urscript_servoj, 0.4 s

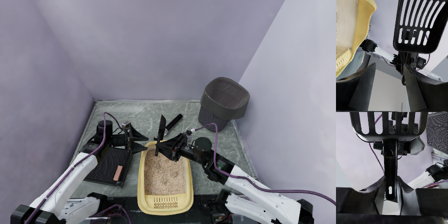R joints 48 59 49 -1 -11 104, 191 12 331, 50 85 -18, -32 -1 -95, 22. L joints -13 67 48 -13 60 -81, 234 83 271, 23 -94 -27, 39 -17 91, 55. Camera -50 -2 858, 63 -4 -78, -3 -100 3
servoj([0.8462, 1.0276, 0.8483, -0.0087, -0.1921, 1.8089]) # right
rq_move(191) # right
servoj([-0.2202, 1.1765, 0.8426, -0.2297, 1.0396, -1.4172]) # left
rq_move(95) # left

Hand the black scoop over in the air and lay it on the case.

rq_move(255) # right
servoj([-0.2639, 1.1544, 0.7734, 0.2026, 1.0410, -1.7428]) # left
rq_move(94) # left
